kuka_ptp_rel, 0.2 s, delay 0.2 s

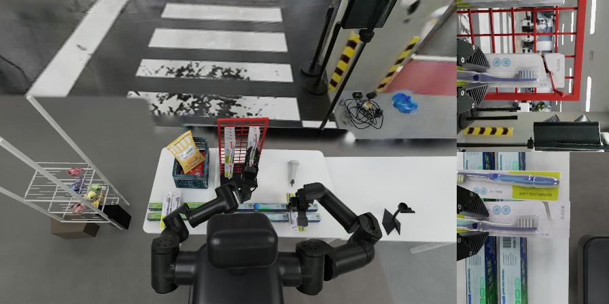R joints -43 -64 60 -94 58 -54 51, 370 -343 106, 9 0 -100, 3 100 0, 21. L joints -39 13 -63 -102 34 15 56, 583 -100 420, 98 -20 4, -20 -98 -1, 21. Camera -89 33 1429, 54 0 -84, 1 -100 1

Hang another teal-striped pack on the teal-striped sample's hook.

R: PTP_REL {A1 1.06, A2 -2.64, A3 -1.20, A4 -1.58, A5 -5.04, A6 2.74, A7 0.53}
R: GRIP(14.3)
L: PTP_REL {A1 0.19, A2 -0.06, A3 0.01, A4 -0.13, A5 0.05, A6 -0.22, A7 0.10}
L: GRIP(36.8)
